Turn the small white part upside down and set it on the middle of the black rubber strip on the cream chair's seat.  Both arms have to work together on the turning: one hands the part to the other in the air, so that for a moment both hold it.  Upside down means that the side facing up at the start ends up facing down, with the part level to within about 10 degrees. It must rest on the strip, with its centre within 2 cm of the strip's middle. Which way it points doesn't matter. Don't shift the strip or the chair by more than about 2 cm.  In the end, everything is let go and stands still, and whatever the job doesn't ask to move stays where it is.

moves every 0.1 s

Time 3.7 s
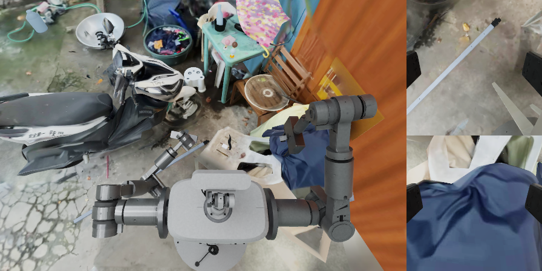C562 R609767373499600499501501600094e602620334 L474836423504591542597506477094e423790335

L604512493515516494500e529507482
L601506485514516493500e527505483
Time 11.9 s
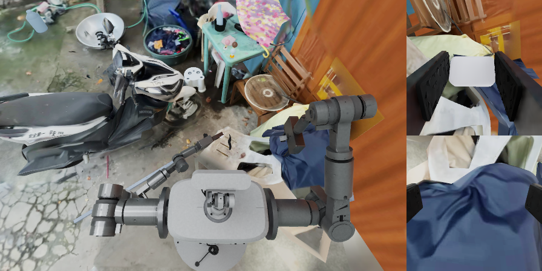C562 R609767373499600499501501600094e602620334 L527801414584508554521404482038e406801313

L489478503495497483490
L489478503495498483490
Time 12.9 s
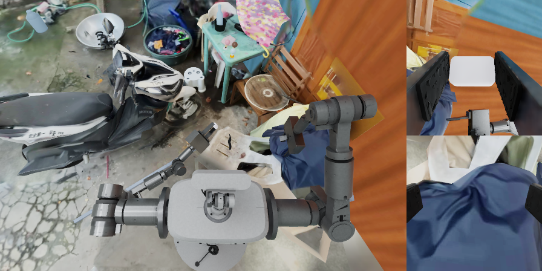C562 R609767373499600499501501600094e602620334 L515777417570468564458409501038e399800314

L492478503495497483490e518505488
L495482502496497486490e520506486
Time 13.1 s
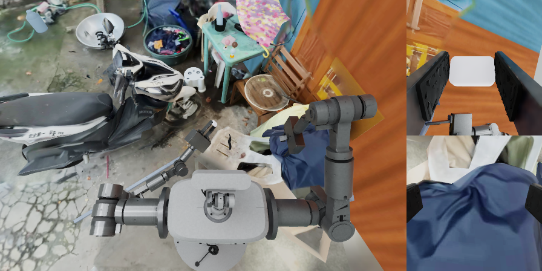C562 R609767373499600499501501600094e602620334 L514772417564463567447415503038e402801313

L497486501497498489490
L499492500498499494490
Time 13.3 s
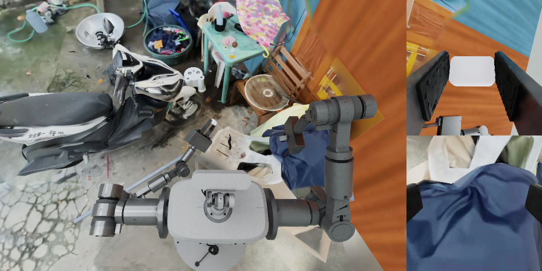C562 R609767373499600499501501600094e602620334 L513769418561460568442419504038e405801311

L500498500
hold
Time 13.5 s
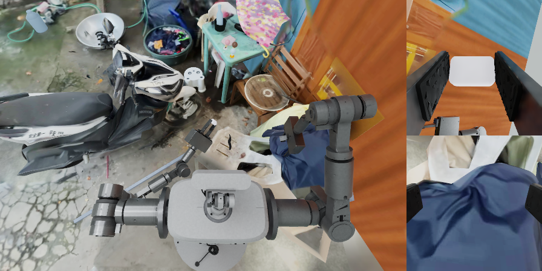C562 R609767373499600499501501600094e602620334 L513769418560460569441419504038e406802311

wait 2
R495502501499500502500e501502503
R479508504497499506500e503508512
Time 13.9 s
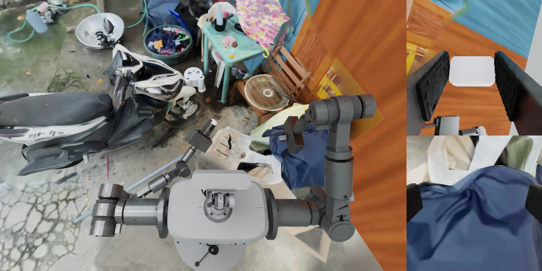C562 R606768374497600499501501600094e602621336 L513769418560460569441419504038e406802311

R458515508495498512500e507516523
R439520512494497518500e510525532
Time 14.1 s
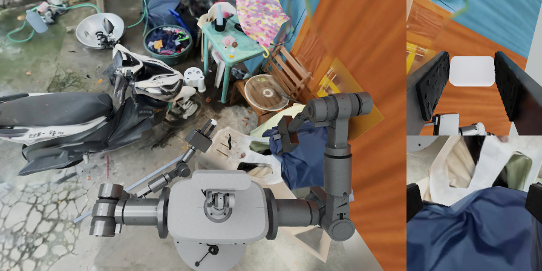C562 R596771377486599495498505600094e604625341 L513769418560460569441419504038e406802311

R423520514493497523500e513533539
R411516517492498528500e515541542
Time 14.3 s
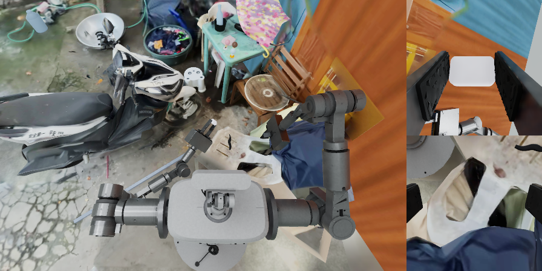C562 R579775380469594490494509599094e607633349 L513769418560460569441419504038e406802311

R404509522492499532500e516549544
R404500528494501534500e516554542
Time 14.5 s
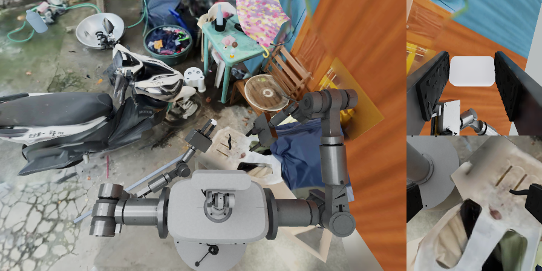C562 R558776386447583485491512599094e610643358 L513769418560460569441419504038e406802311

R411491534497503535500e516557538
R423484540498506535500e516558533
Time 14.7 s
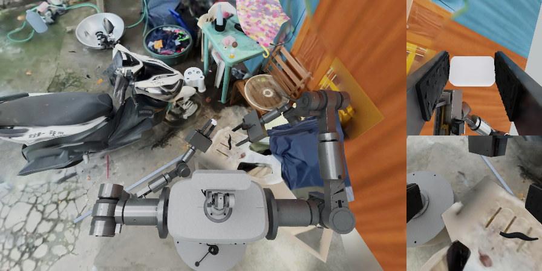C562 R544774392431571485490511599094e613652364 L513769418560460569441419504038e406802311

R439479544500508533500e515557527
R456479545501510529500e513551521
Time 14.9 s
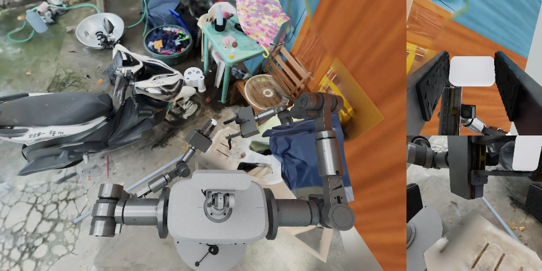C562 R528768404413548491494507600094e617666371 L513769418560460569441419504038e406802311

R471481542502510524500e510544515
R484486534502508517500e507533510
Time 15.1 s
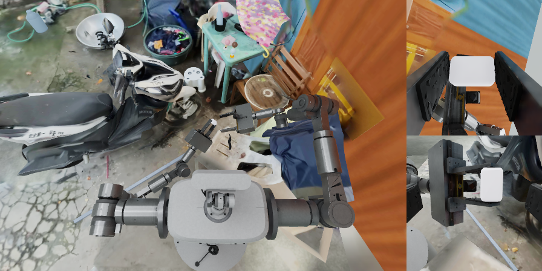C562 R523765412406533498500505600094e618674374 L513769418560460569441419504038e406802311

R493492521501505510500e505520505
R498497508500502504500e502508502
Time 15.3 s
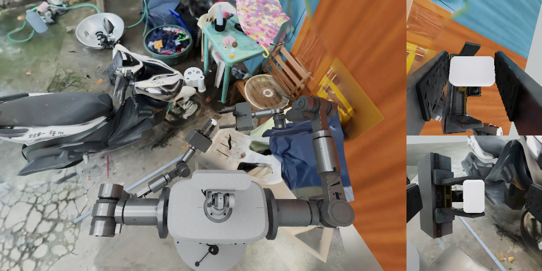C562 R522763416404528501502504600094e619678375 L513769418560460569441419504038e406802311

hold
hold
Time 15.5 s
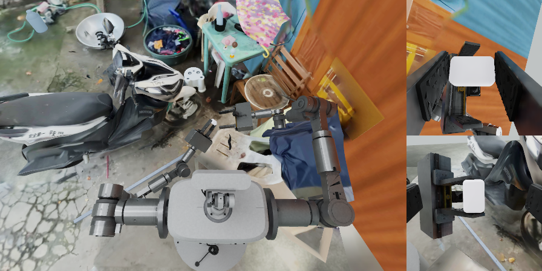C562 R522763416404527501502504600094e619678375 L513769418560460569441419504038e406802311

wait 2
L502499500
L505497500
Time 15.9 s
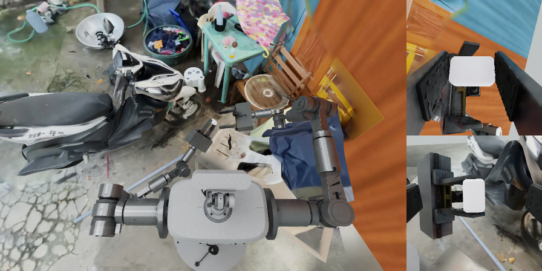C562 R522763416404527501502504600094e619678375 L514769418560459569441419504038e406802311

L506496500
L507496500
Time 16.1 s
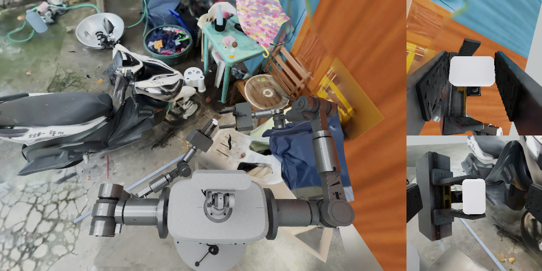C562 R522763416404527501502504600094e619678375 L515768418560460569441419504038e408802310

L506497500
L504498500
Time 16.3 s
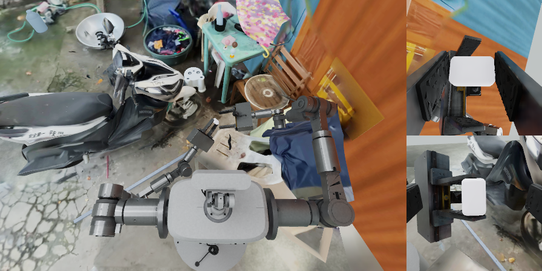C562 R522763416404527501502504600094e619678375 L516767418560459569441419504038e409802310

L505497500
L508495500
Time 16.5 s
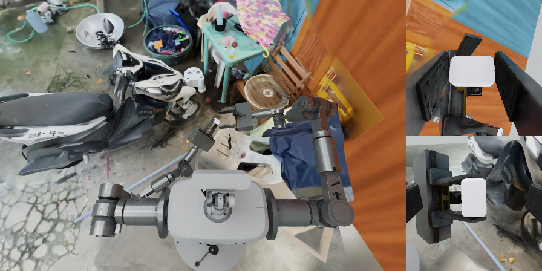C562 R522763416404527501502504600094e619678375 L518767418560460569441419504038e410802310

L510494500
L509493500
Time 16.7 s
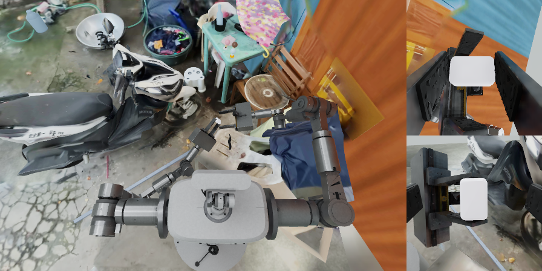C562 R522763416404527501502504600094e619678375 L520766418560460569441419504038e413802310

L507494500
L506495500
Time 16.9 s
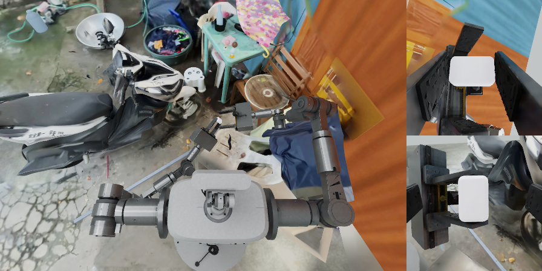C562 R522763416404527501502504600094e619678375 L521764418560460569441419504038e414802309

L504498500
hold
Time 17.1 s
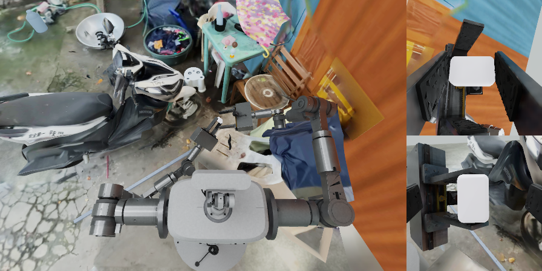C562 R522763416404527501502504600094e619678375 L522764418560459569441419504038e415802309

hold
hold
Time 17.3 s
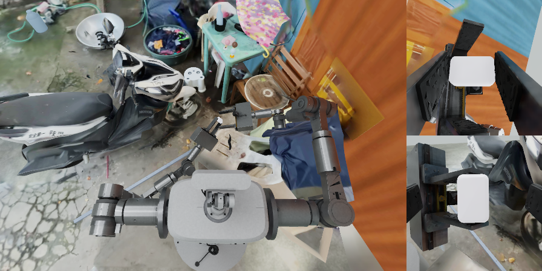C562 R522763416404527501502504600094e619678375 L522764418560459569441419504038e415802309

R500500500500500500460
R500500500500500500460
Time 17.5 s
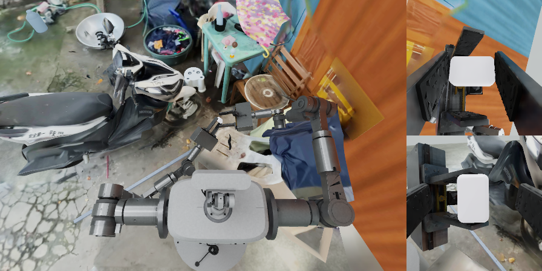C562 R522763416404527501502504600065e619678375 L522764418560459569441419504038e415802309

R499500500500500500460
R500500500500500500460
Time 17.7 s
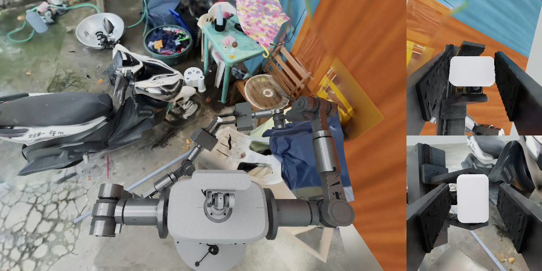C562 R522763416404527501502504600033e619678375 L522764418560459569441419504038e415802309

R500500500500500500460
R500500500500500500476
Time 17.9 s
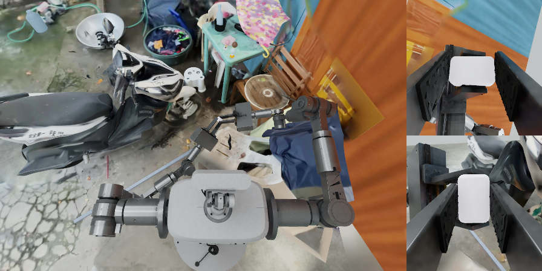C562 R522763416404527501502504600025e619678375 L522764418560459569441419504038e415802309

R500500500500500500476
R500500500500500500476
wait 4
L500500500500500500539
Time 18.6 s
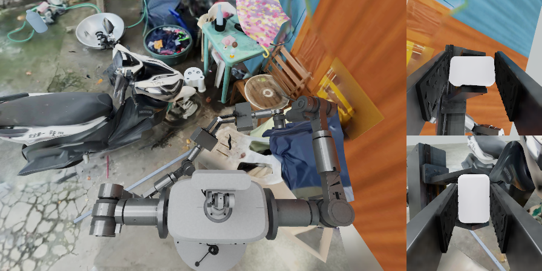C562 R522763416404527501502504600025e619678375 L522764418560459569441419504038e415802309

L500500500500500500539
L500500500500500500531
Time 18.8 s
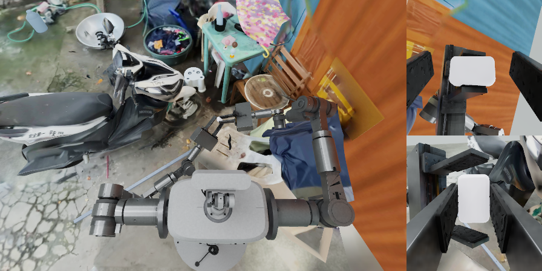C562 R522763416404527501502504600025e619678375 L522764418560459569441419504073e415802309

L500500500500500500507
hold
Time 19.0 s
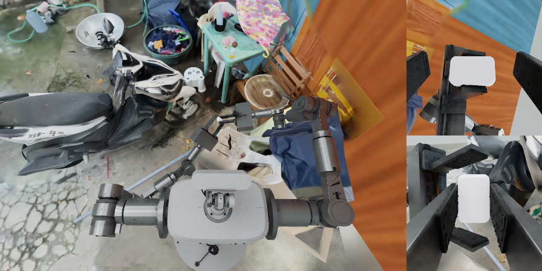C562 R522763416404527501502504600025e619678375 L522764418560459569441419504076e415802309

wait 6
L485510498e482500501
L453530493e447499499
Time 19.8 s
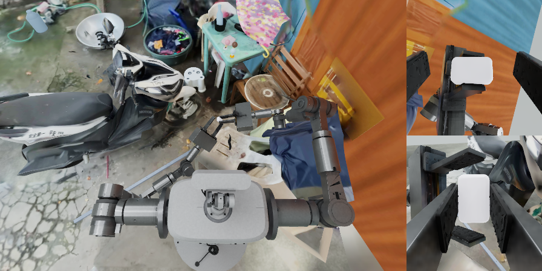C562 R522763416404527501502504600025e619678375 L517767417560459569440420505076e409802309

L429542488e423495496
L440532488e436492496
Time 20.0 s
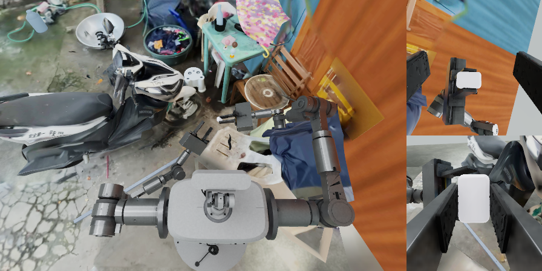C562 R522763416404527501502504600025e619678375 L502776415560460569441419505076e395801309

L473514494e471495498
L495503498
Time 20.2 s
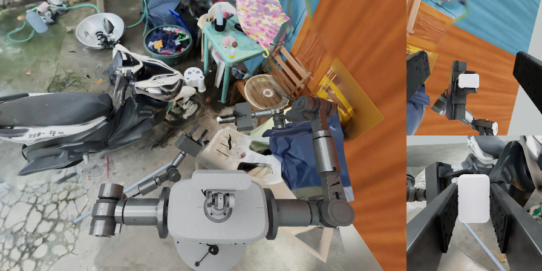C562 R522763416404527501502504600025e619678375 L498778414560460569442419504076e389800309

hold
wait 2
R501508499499500498490e498501501
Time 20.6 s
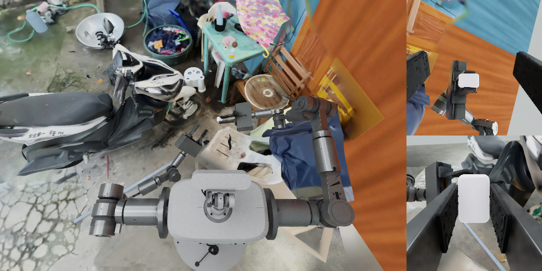C562 R522763416404528501502504600025e619678375 L498778414560460569442419504076e389800309

R503530496497499491490e492505502
R506557493493499484490e485511504
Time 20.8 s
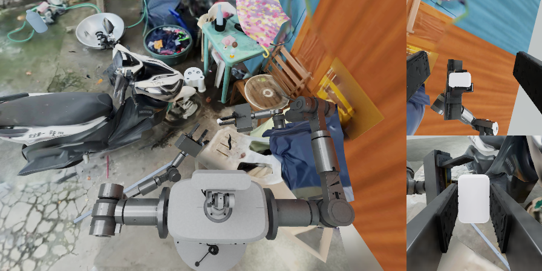C562 R523771415406535500503508600025e617679375 L498778414560460569442419505076e389800309

R511578492491500477490e477517506
R519591491492500472490e472520506
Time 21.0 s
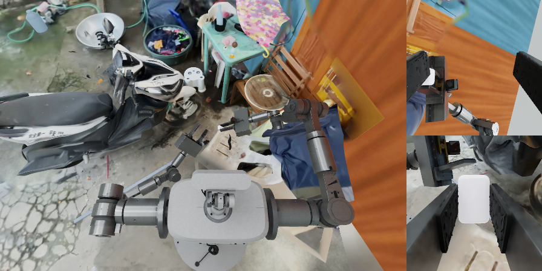C562 R526789414415552497505514599025e612683377 L498778414560460569442419505076e389800309

R526595494494501470490e468523505
R531593500496503469490e466525504
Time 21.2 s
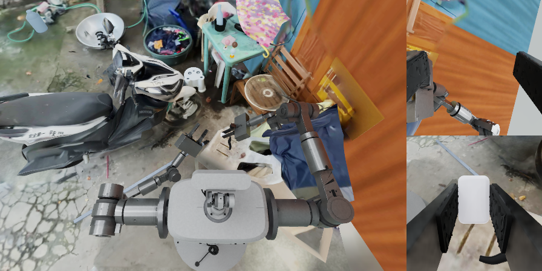C562 R532809413428570496511517598025e605688378 L498778414560460569442419505076e389800309

R532583506500504470490e465525502
R529569512504504474490e466524500
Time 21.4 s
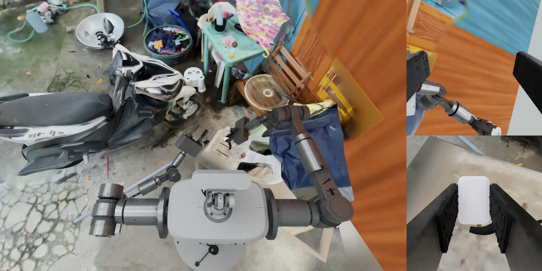C562 R539826415445583498518514597025e598693378 L498778414560460569442419505076e389800309

R524554517506503478490e469522498
R517540518507503483490e474519497
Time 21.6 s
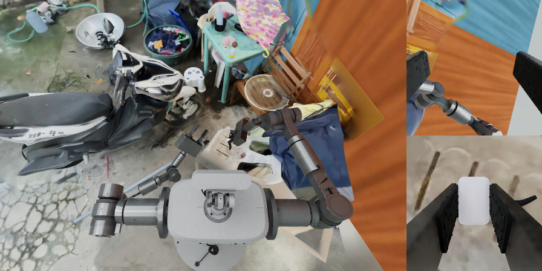C562 R544836419458591504523506597025e592697378 L498778414560460569442419505076e389800309

R509526516506502488490e481514497
R504514509504501493490e489509498
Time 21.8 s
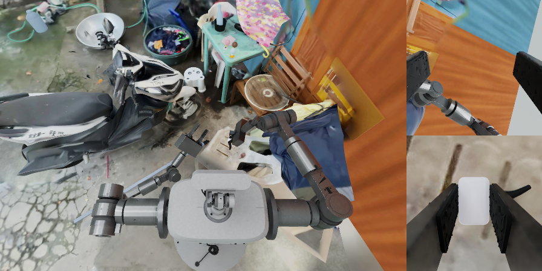C562 R545841422465593508525501597025e589700377 L498778414560460569442419505076e389800309

R501505504502500498490e495503499
hold
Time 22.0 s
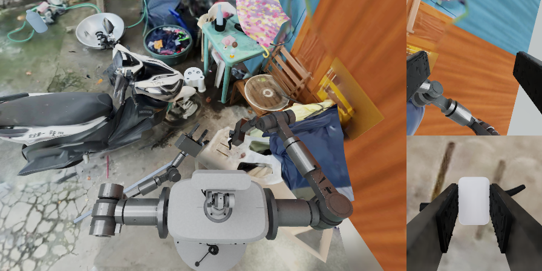C562 R546841423466594509525500597025e588700377 L498778414560460569442419505076e389800309

hold
hold
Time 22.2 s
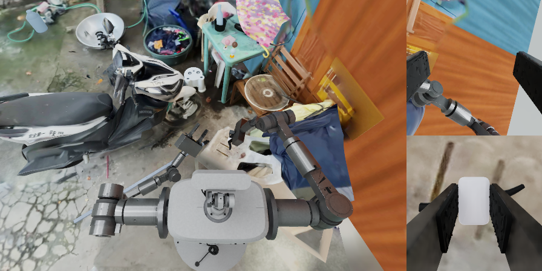C562 R546841423466594509525500597025e588700377 L498778414560460569442419505076e389800309

hold
R500501499
R500502499
R499502499
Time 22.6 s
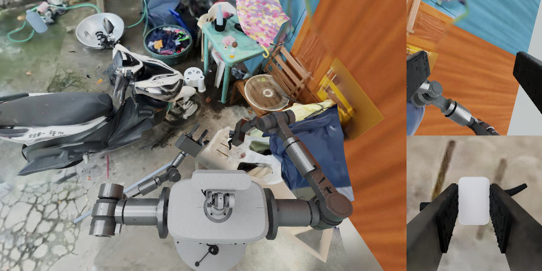C562 R546842423466594509525500597025e588700377 L498778414560460569442419505076e389800309

R499503499
R499502499
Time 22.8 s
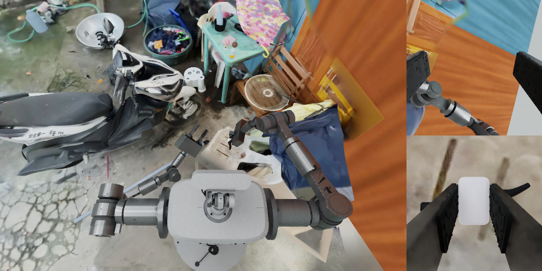C562 R546842422466594509525500597025e588701377 L498778414560460569442419505076e389800309

hold
R500501500e507502501
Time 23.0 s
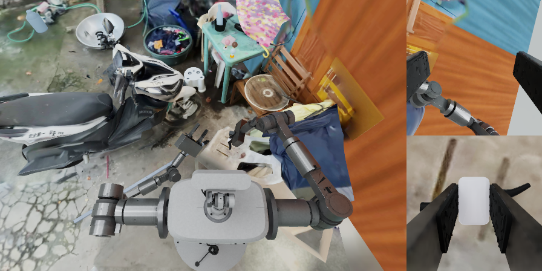C562 R545842422466594509525500597025e588701377 L498778414560460569442419505076e389800309

R500502500e508503502
R500502500
